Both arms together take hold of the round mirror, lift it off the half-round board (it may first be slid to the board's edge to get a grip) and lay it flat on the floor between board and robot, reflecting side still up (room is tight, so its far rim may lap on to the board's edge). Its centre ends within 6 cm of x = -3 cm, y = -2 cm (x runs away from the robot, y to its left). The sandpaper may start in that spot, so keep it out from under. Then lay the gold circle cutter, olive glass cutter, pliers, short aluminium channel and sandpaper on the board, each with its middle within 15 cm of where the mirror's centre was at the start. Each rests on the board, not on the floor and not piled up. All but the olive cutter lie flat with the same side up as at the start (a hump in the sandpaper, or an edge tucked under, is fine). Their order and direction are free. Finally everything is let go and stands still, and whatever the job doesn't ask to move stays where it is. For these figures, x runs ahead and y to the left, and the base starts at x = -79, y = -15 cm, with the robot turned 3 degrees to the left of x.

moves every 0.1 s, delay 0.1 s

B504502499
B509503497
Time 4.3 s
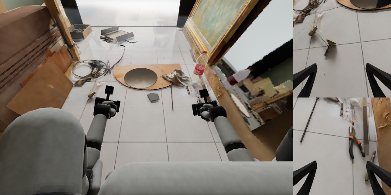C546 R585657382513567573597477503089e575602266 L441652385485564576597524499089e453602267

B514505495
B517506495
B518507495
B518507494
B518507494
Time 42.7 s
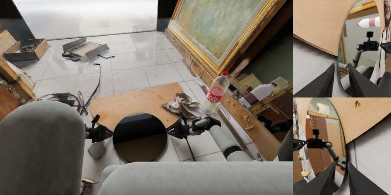C546 R526673348426562524565576502022e572598268 L445674346571565528567426502025e431587270

R496504502 L503503503
R495503502 L505502505
R492501501 L508501504
R491501500 L510500503
R491502499 L510501501
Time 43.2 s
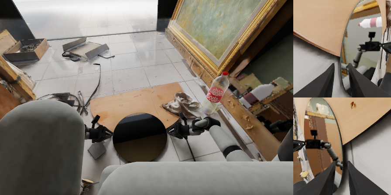C546 R527674349426563524565576502022e572597269 L445675346570565529568426503025e432587271

R490503498 L511501501
R491504497 L511503498
R492504496 L510503498
R494504496499499499495 L508502500500500499495
R495503496499499500495 L506501501501500499495
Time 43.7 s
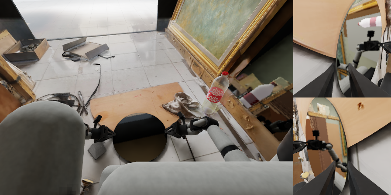C546 R524674350426562525565576502021e571598269 L448675346570565528568426502024e433588270

R494502497499499500492 L504500501500500499492
R494502497500499500493 L504500501500500499492
R494502497500499501494 L504500501500500499492
R493501497499499502495 L505500502501500499494
R492500497499499502495 L505499502501500499495
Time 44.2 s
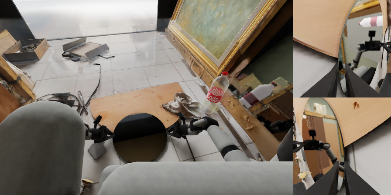C546 R526675349428564524567574502008e571598269 L447676346570566528568427502011e433589270

R492499498500499502495 L506499502501500498495
R492498499 L507498503501500498495
R492499498 L507498503501500498495
R492499498 L506498503501500498506
R493499498 L506498503
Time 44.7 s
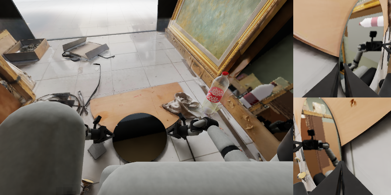C546 R526676349428565524567574501001e571598269 L447676345569566529569427503009e433589269

R493500498 L507498503
R493499498 L507498503
R493499498 L507498503
R493499498 L507498503
R493499498 L507498503
R493499498 L506498503
R493499498 L507498503
R493499498 L507498503
R493499498 L506498503
R493499498 L507498503
R493499498 L507498503
R493500498 L507498503
R493499498 L506498503
R495499500500499502511 L507498503
R498498502500499502511 L506499503
R499498503500500502508 L507498503
R503500503500500500511 L507499502
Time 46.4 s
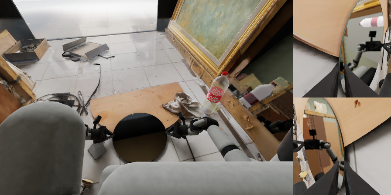C546 R525675349426563524566575502010e571597270 L447676346569566529569427503009e433589269

R505499504500500500511 L507499502
R506500504500500500507 L505499502
R506501502 L503500501
R505502501
R504502501
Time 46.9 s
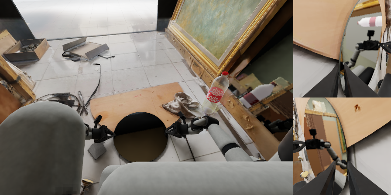C546 R526674350426562524565576503021e572597271 L448675346570565529568426502009e433589269

R504502501
R504502501
R504502501
R503501501
R503501501
R503502501
R502502500
R502501500
L499502499
R501502500
R501502500
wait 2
R501503500
R502504499
R503506498
R503507498
R503505499
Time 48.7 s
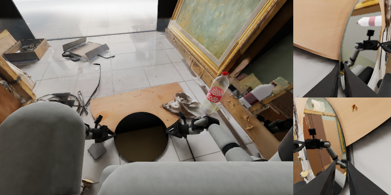C546 R526675350425562523565576502021e572596271 L449675346571565529567426502009e433589269

R501502501 L498501500
R501501502
hold
R501501502
hold
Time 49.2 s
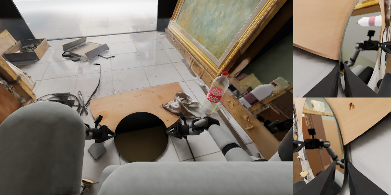C546 R527675350425562523565576502021e572596271 L449675346571564529567426502009e433589269

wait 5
R498501500
R497501499
R496501499
R496502498
R495502498
R495502498
R496502498499501500495
R496502498499500500495
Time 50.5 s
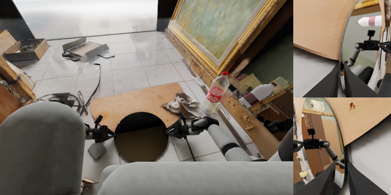C546 R526676350426563523565576502021e571596271 L449675346571564529567426502009e433589269

R496501498500500500492
R498501499500500500493
R498501498500500501494
R497500499500500501495
R498500500500500501495
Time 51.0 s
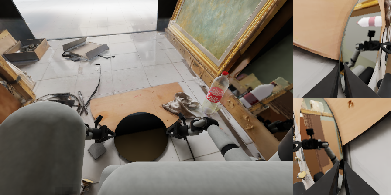C546 R526676349427564523566575502009e571597271 L449675346571565529567426502009e433589269

R498500500500500501495
R498499500500500501495
R498500500500500501495
R498500500500500501506
hold
hold
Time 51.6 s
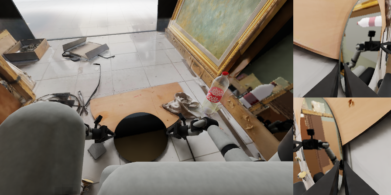C546 R526676349427564523566575502009e571597271 L449675346570565529567426502009e433589269

hold
hold
R498496501 L501497500
R498492501 L502493501
R499489501 L505490501
R501489502 L507489501
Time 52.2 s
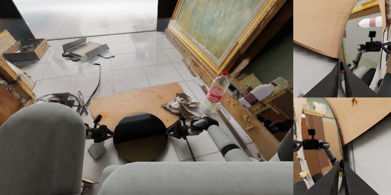C546 R526675349426563523565576502008e572597270 L448674346570566529568427502009e432589268

R507487502 L512487502
R511486501 L516486501
R515485501500501499500 L520485503
R516485502 L522485503500501498500
R518485502 L523485503
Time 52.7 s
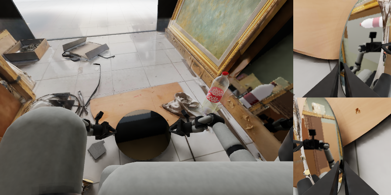C546 R530668349426563524565576501008e574597267 L452667347569566529569427502009e432591264

R519485502 L524484503
R518484501501501499500 L524483503500501498500
R518485501 L524483504
R511491501 L517490502
R505498500 L510496501
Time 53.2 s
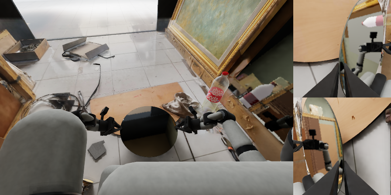C546 R538660350427563525566575500008e578597265 L461660348569567528569428502009e436594263

L506499500
L506498500
L506498500
L506498500
L505499501
L505499501
L505499500
L504499500
L504499501
L503499501
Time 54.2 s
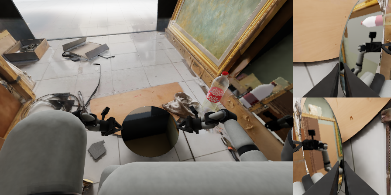C546 R539660350428564525566575501008e579596264 L462660348570566528568427502009e436595262

L503500501
R498500500 L503500501
R498500500 L503500501
L503499501
R498500501 L503500501
R498500501 L503500501
R498501500 L503500501
R498501500 L503500501
R498501500 L503500501 B495499500
R498501500 L503500501 B490500500
R498501500 L503500501 B485500500
R498501499 L503500501 B482501500
R498501500 L503500501 B481502500
R498500500 L503500500 B481502500
R498500500 L503500501 B481503500
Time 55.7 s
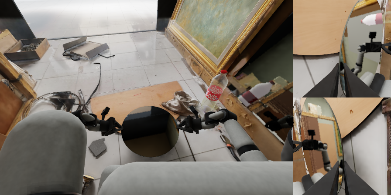C546 R548664350427564523566575502008e589600266 L470664346569566529568427504009e447599260

R498501500 L503500501 B481503500
R498500500 L503500501 B481503500
R498501500 L503500501 B481502500
R498501500 L503500501 B481502500
R498501500 L503500501 B481502500
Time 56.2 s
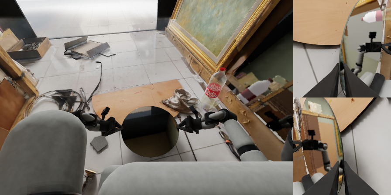C546 R544662349427564524566575501008e585599264 L467662346569566528568427503009e442597260

R498501500 L503500501 B481502500
R498501500 L503500501 B481503500
R498501500 L503500501 B481503500
R498501499 L503500501 B481503500
R498501500 L503500501 B480502500
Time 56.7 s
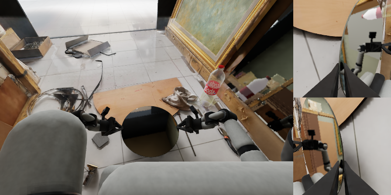C545 R543663351427564524567575501008e583599267 L465663349570566528568427503009e441598263

R498501500 L503500500 B480502500
R498501500 L503500501 B480502500
R498501500 L503500501 B481502500
R498501500 L503500501 B481503500
R498501500 L503500501 B481503500
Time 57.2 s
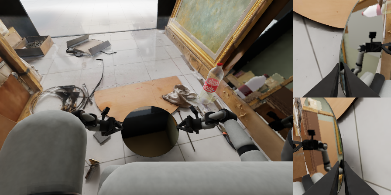C546 R543665350428564525567575501008e583601265 L466664348570566528568427502009e441599262

R498501500 L503500501 B481503500
R498501500 L503500501 B486502500
R498501500 L503500501 B491501500
R498501499 L503500501
R498501500 L503500500
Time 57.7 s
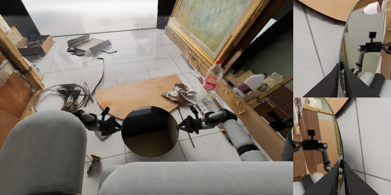C546 R543664350428564525567575500008e583601266 L466664349570566528568427502009e440599263

R498501500 L503500501
R498500500 L503500501
R498510501 L503509502
R498520504 L503519504
R496524504 L503524504
R496522504 L502522504
R496516503 L502515504
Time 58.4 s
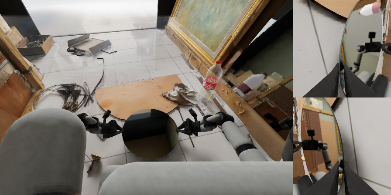C546 R544672350428565524567575499008e583600268 L466672349570566527568427503009e440598265

R496511500 L501511501
R496509495 L502509496
R496510491 L502510492
R497510490 L502510489
R496511488 L501511487
